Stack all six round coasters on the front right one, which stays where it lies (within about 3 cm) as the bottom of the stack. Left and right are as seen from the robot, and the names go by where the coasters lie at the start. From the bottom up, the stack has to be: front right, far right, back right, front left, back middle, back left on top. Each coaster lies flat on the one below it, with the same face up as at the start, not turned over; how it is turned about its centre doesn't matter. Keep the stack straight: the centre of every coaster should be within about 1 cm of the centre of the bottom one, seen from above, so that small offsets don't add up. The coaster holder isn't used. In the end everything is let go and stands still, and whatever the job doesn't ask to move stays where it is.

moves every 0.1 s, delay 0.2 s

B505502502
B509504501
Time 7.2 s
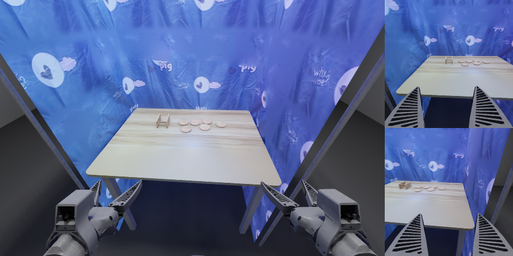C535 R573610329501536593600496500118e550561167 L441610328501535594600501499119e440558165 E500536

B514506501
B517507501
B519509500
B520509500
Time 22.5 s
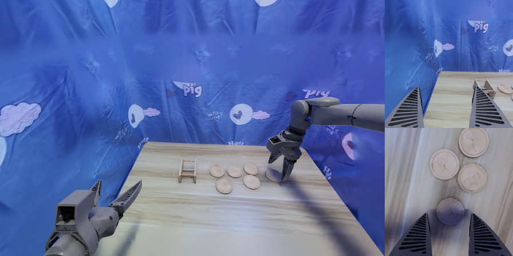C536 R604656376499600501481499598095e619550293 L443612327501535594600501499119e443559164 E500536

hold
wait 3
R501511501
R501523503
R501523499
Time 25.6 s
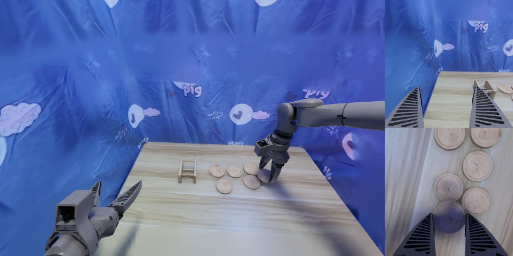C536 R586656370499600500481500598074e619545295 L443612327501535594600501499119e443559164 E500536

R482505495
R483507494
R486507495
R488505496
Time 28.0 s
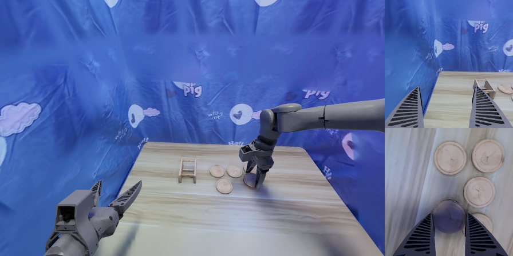C536 R573661367499600501481499598074e615545299 L443612327501535594600501499119e443559164 E500536

R499501499500500500518
R498499499500500500518
R499499499500500500513
hold
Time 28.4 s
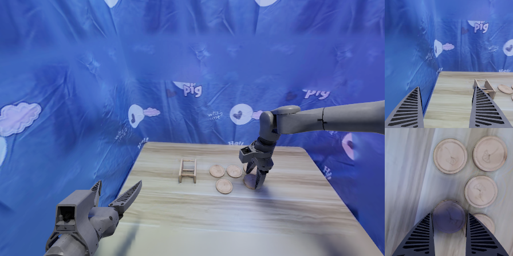C536 R573662367499600501481499598088e615546299 L443612327501535594600501499119e443559164 E500536

R500486505500492500508
R502473509500484500507
R507473519500481500505
R509479527500482500500
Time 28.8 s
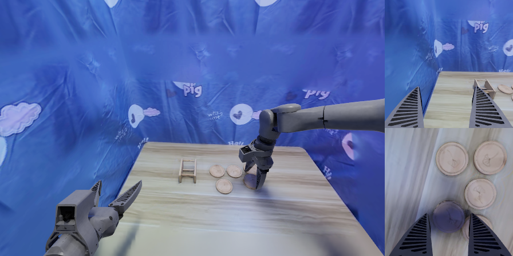C536 R572658368499600500471499596095e615544300 L443612327501535594600501499119e443559164 E500536

R509492529500483499500
R507500526501485499500e483497515
R505504519500487500500e484499513
R502500513500492500500
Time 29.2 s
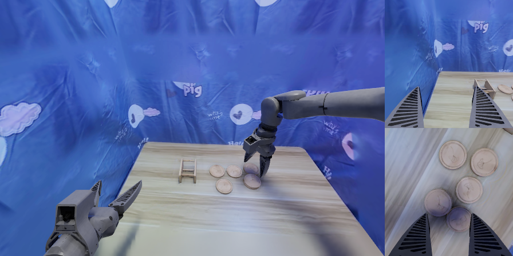C536 R576654378499600500450499587095e611542303 L443612327501535594600501499119e443559164 E500536

R501503509500494500500
R503509506500494500500
R503509506500494499500
R502507505500495499500
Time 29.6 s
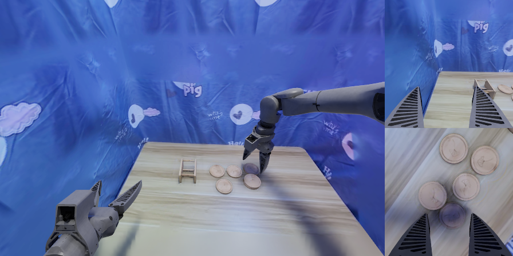C536 R577655383498600501442499582095e607543307 L443612327501535594600501499119e443559164 E500536

R501505504500495500500
R501504503500496500500e492498505
R501504503500496500500e492497506
R501501506500496500500
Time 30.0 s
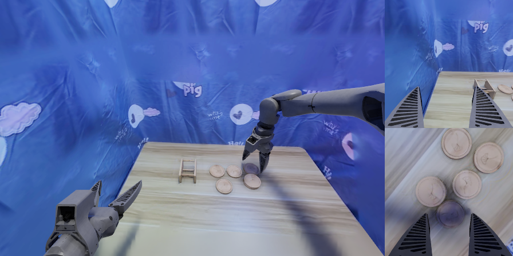C536 R577658384499600500438499578095e604545308 L443612327501535594600501499119e443559164 E500536

R501502505500496500500
R501504501
R500502499
hold
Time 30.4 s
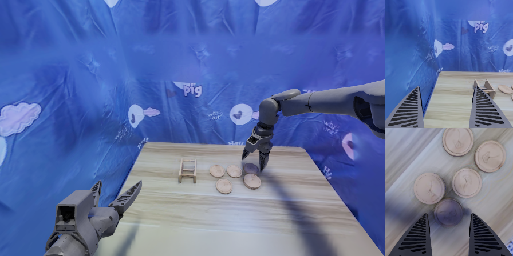C536 R578658386498600500435498576095e602545310 L443612327501535594600501499119e443559164 E500536

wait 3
R503510499
R504519498
R503519497
R501514498
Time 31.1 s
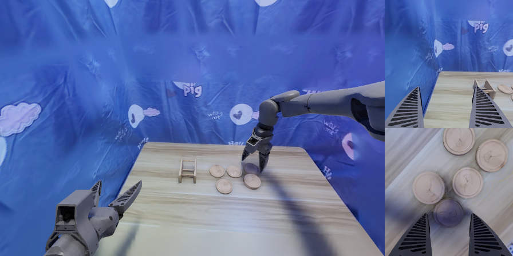C536 R578662387498600501434498576095e601546310 L443612327501535594600501499119e443559164 E500536

R501507499
R500502499
R500500499500500499471
R500499499500500499471
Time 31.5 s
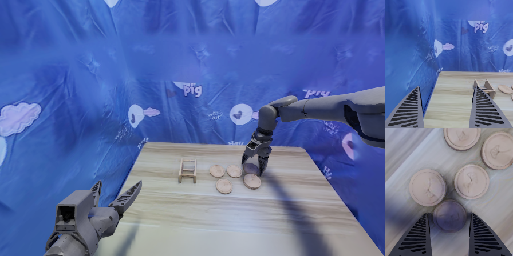C536 R578665386498600500434499575095e600549310 L443612327501535594600501499119e443559164 E500536

R502498501500500499486
R504499501500500499492
R504489502500500500492
R504479504500500500492
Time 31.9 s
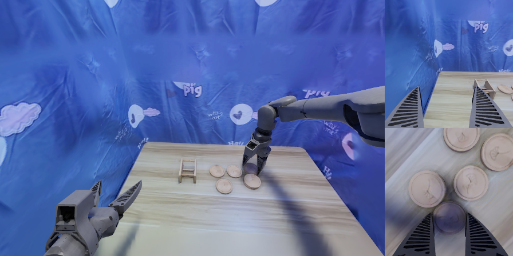C536 R578665386499600500434499575075e600548310 L443612327501535594600501499119e443559164 E500536

R501476500
R496478494
R494485481
R493491473
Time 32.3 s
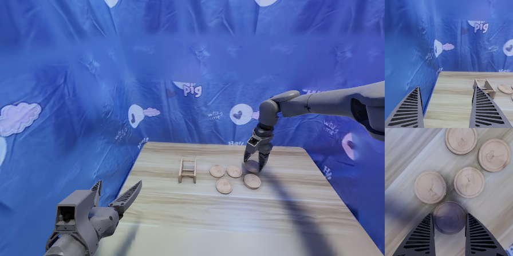C536 R578658385499600500434499575075e603544309 L443612327501535594600501499119e443559164 E500536

R496495482
R497498486e509487494
R497502484e508489494
R494500486
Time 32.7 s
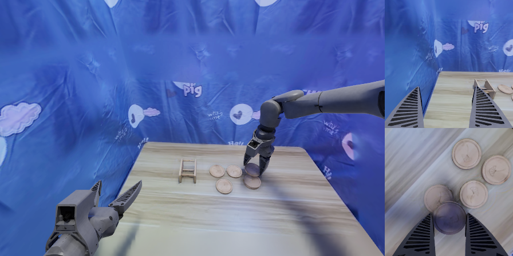C536 R576657376499600500434500575075e610538305 L443612327501535594600501499119e443559164 E500536

R496500489
R499501490
R499501492
R500501494
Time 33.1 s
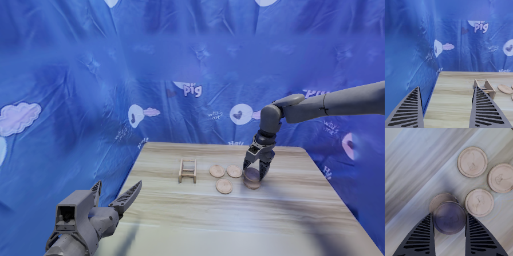C536 R573657370499600500434499575075e613536303 L443612327501535594600501499119e443559164 E500536

R500500496
R500500496
R500500496
R501501496
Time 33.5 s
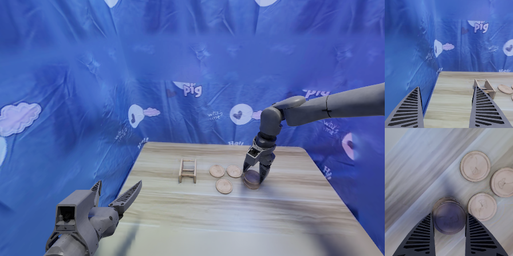C536 R572658367498600500434499575075e614535302 L443612327501535594600501499119e443559164 E500536

R501501498
hold
hold
R502499501
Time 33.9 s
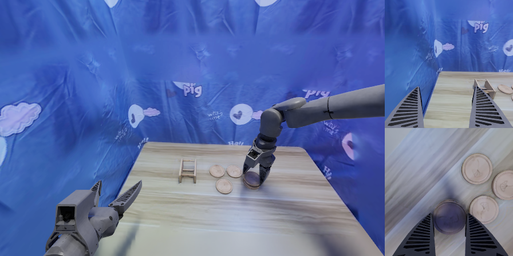C536 R572658366498600500434499575075e615535301 L443612327501535594600501499119e443559164 E500536

R502499501
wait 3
R500505500
R499510499
R499510498
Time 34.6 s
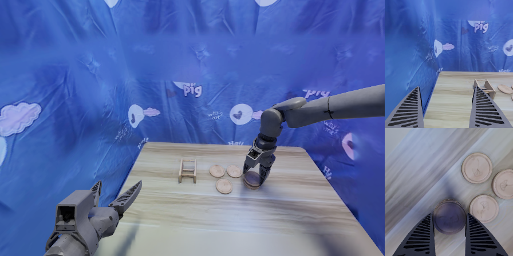C536 R572658367499600501434499575075e615535301 L443612327501535594600501499119e443559164 E500536

R499506497
R500502498499500500516
R500501498499500500516
R499501498499500500513
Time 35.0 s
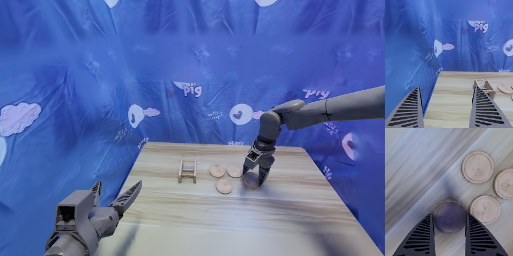C536 R572660367499600501434499575078e615536301 L443612327501535594600501499119e443559164 E500536

R498501497
R498487498499500500506
R499474499500500500506
R484475500501497500500
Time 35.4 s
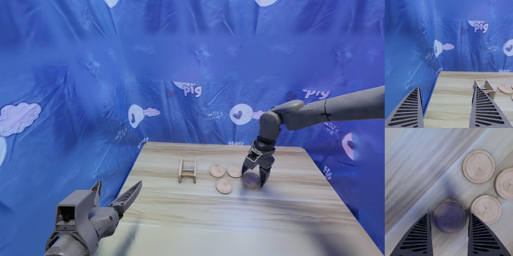C536 R572660365500600499434500575091e614535302 L443612327501535594600501499119e443559164 E500536

R470484499501494500500
R462490497500492501500
R474493499500495500500
R475498498501495500500
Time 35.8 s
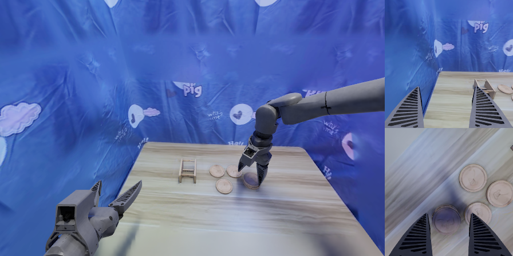C536 R563653364499600499429500571093e613533303 L443612327501535594600501499119e443559164 E500536

R468501497501494500500
R463503496500493500500
R473503497500494500500
R479506497500496500500
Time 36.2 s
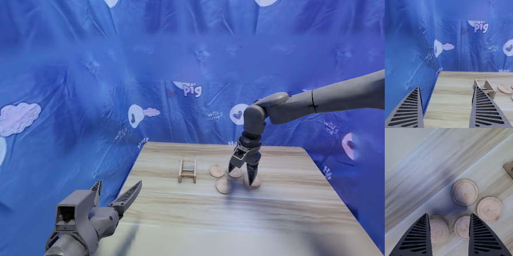C536 R552653363499600500424500564093e608532307 L443612327501535594600501499119e443559164 E500536

R481507499500496500500
R482507500501496501500
R485506500501497501500
R488505499500497500500
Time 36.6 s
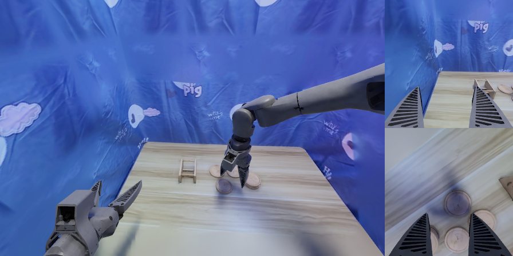C536 R545656361499600499420500560093e604534310 L443612327501535594600501499119e443559164 E500536

R490504500
R491503501
R493502501501498500500
R494502501
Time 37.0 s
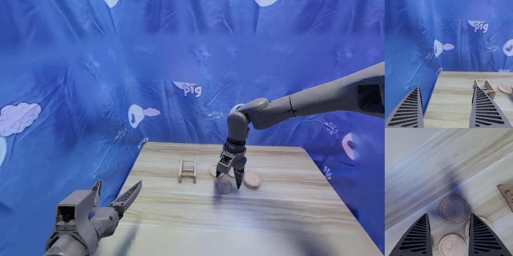C536 R541658360499600499418500558093e601535311 L443612327501535594600501499119e443559164 E500536

R493502501
R493502501500499500500
R495501502
R497500501
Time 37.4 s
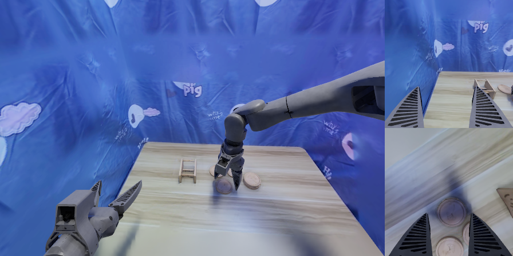C536 R539659360500600499417500556093e600536312 L443612327501535594600501499119e443559164 E500536

R498500501
R498499501
hold
hold
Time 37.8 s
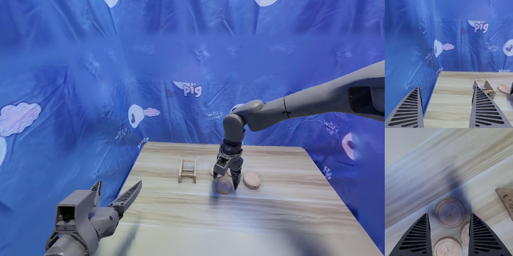C536 R538659360500600499417500556093e599537313 L443612327501535594600501499119e443559164 E500536

hold
R500509500
R501519501
R501519501
R502514499
R502507499
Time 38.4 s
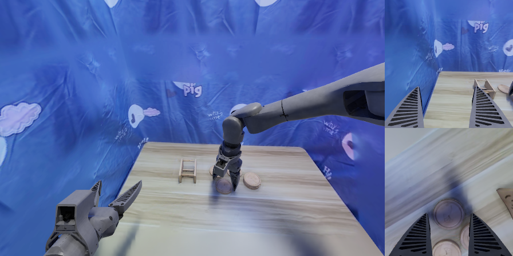C536 R538663361499600499417500556093e598538313 L443612327501535594600501499119e443559164 E500536

R502503499
R502501500501500500473
R502501500501500500473
R503501501500500500487
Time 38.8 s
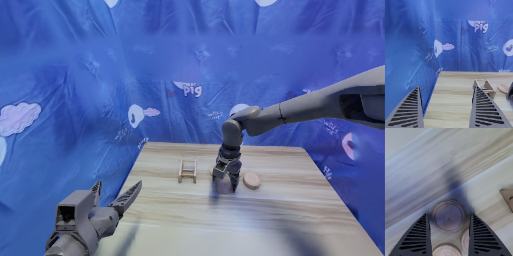C536 R537665360499600499417499556081e598540313 L443612327501535594600501499119e443559164 E500536

R504500502500500500494
R502493500500500500493
R501485499500500500493
R514480503
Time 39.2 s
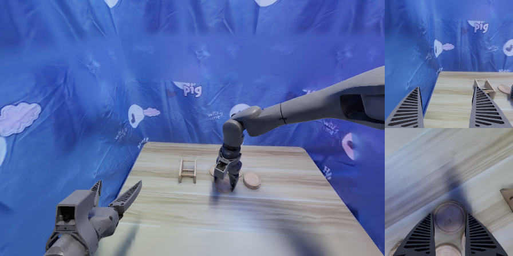C536 R538664361499600499417499556074e599539312 L443612327501535594600501499119e443559164 E500536

R526479506
R533480506
R522487504
R524493505
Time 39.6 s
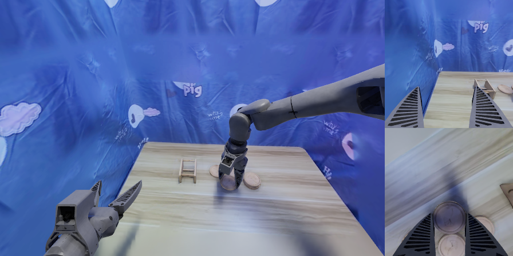C536 R546657362499600499417499556074e603535310 L443612327501535594600501499119e443559164 E500536

R531496505
R536496507
R526496505
R521498505
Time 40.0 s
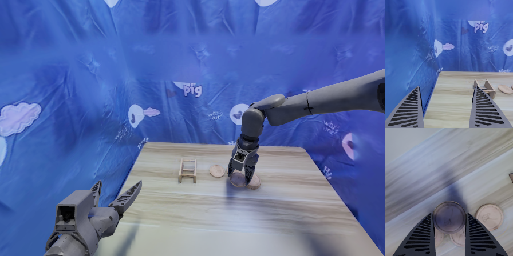C536 R557655363499600499417500556074e609533307 L443612327501535594600501499119e443559164 E500536

R520500505
R519501504
R515500503
R512500503
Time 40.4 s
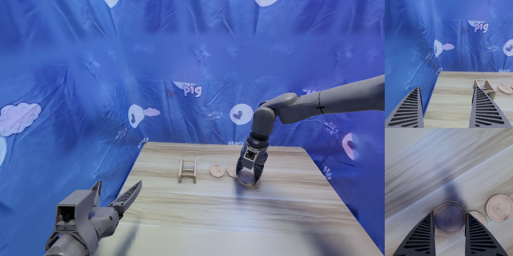C536 R565655365499600499417500556074e612533304 L443612327501535594600501499119e443559164 E500536

R510500503
R508500502
R507500501
R506500501
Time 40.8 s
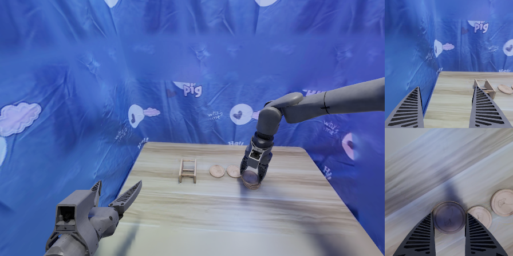C536 R569656366499600499417499556074e613533303 L443612327501535594600501499119e443559164 E500536

R506500501
R506500501
R505500501
R503500501500500500504
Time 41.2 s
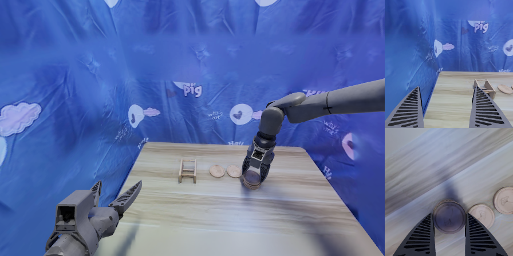C536 R571656366499600499417499556074e614534302 L443612327501535594600501499119e443559164 E500536

hold
R501500500500500500490
hold
R500500500500500500504
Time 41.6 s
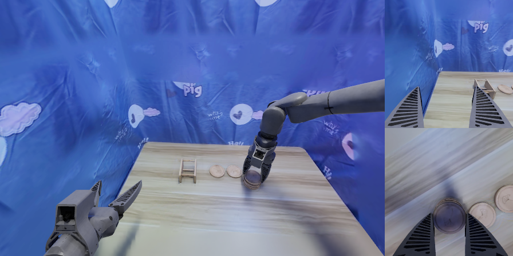C536 R572656366499600500417499556074e614534302 L443612327501535594600501499119e443559164 E500536

R499503499
R498507498
R499507498
R500505498
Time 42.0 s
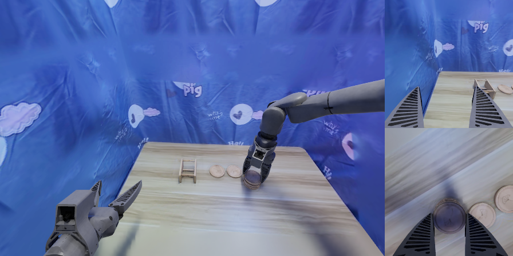C536 R572657366499600500417499556074e614534302 L443612327501535594600501499119e443559164 E500536

R500502500500500500518
R500500500500500500518
R500500500500500500513
hold
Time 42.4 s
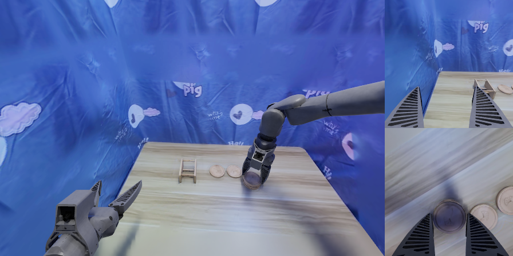C536 R572658366499600499417499556088e614534302 L443612327501535594600501499119e443559164 E500536

R500492499500508500507
R500485499500516500507
R494478508501521500500
R488476515501521500500
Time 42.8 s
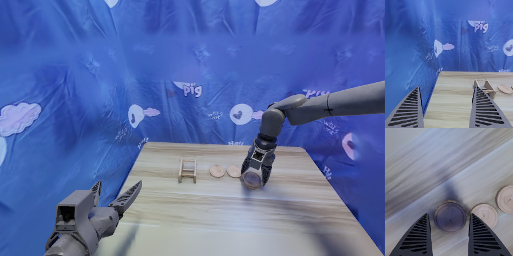C536 R572656365499600499423500564094e614534302 L443612327501535594600501499119e443559164 E500536

R483480519501521500500
R481486520501520500500
R481495521500520500500
R480503519500521499500
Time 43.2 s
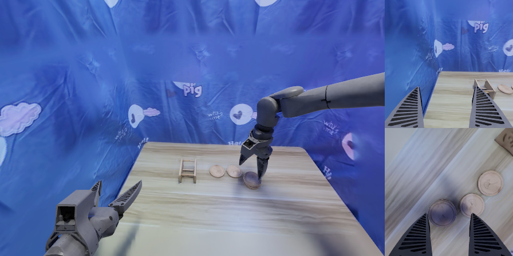C536 R566648372498600501445499584095e611532305 L443612327501535594600501499119e443559164 E500536

R482510516500519499500
R485512512500516500500
R489512509499513500500
R493507505499507500500
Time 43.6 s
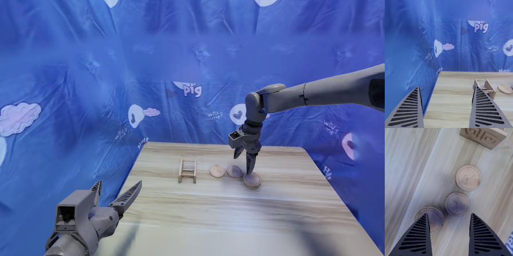C536 R560650379499600501469499595095e604535310 L443612327501535594600501499119e443559164 E500536

R494507503500506500500
R494507502500507501500
R494507503500507501500
R495506503500506500500e492501504
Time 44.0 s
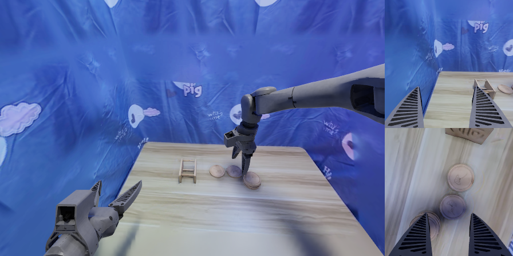C536 R558653381499600501478499598095e599538312 L443612327501535594600501499119e443559164 E500536

R495505502500505500500e492500504
R497503503500504500500
R498503504500504500500
R497504502500505500500
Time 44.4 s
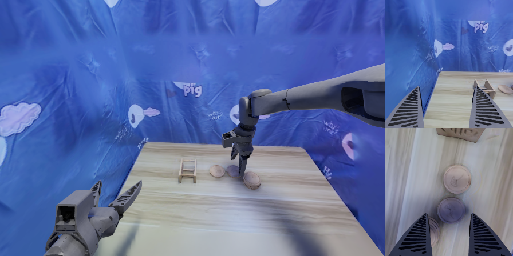C536 R556656382499600501485499599095e597539313 L443612327501535594600501499119e443559164 E500536

R496503501500504500500
R497501500
R497500500
R498499500
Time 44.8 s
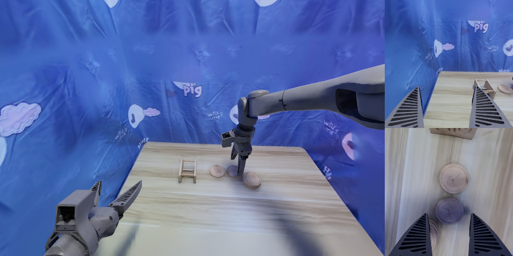C536 R556657383500600501489499599095e595540314 L443612327501535594600501499119e443559164 E500536

R498499500
R498499500
hold
hold
hold
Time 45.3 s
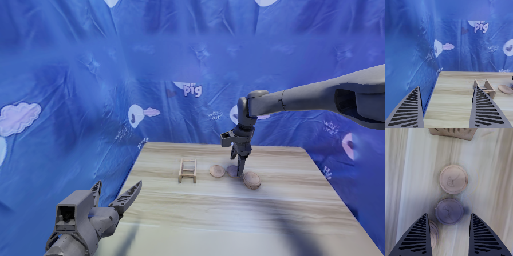C536 R556657383499600501489499599095e595542314 L443612327501535594600501499119e443559164 E500536

R500513500
R501527500
R500525498
R499515498
R499505500
hold
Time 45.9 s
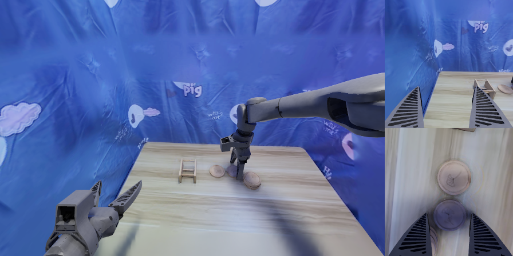C536 R556665383499600501491499600095e593545314 L443612327501535594600501499119e443559164 E500536

R499499502500499500472
R499499502500499500472
R499499500500499500486
R500499499500499500493
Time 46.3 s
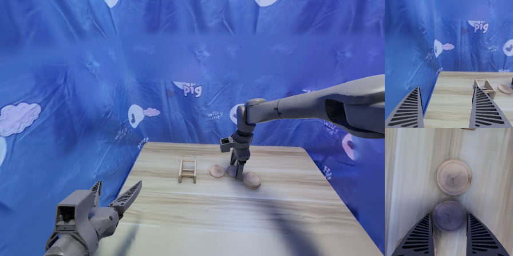C536 R556665383499600501490499600074e593546314 L443612327501535594600501499119e443559164 E500536

R500479500500499500493
R500460500500500500493
R511459495
R520467486
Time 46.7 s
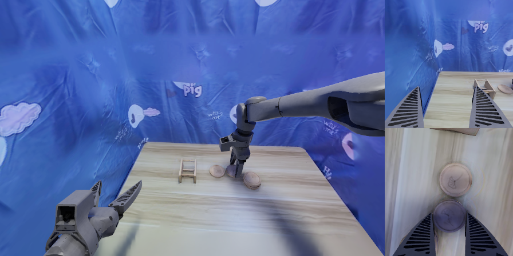C536 R555658382499600500489500599074e596542313 L443612327501535594600501499119e443559164 E500536

R527483479
R526493480
R524499482e525498482
R515499491e516501488
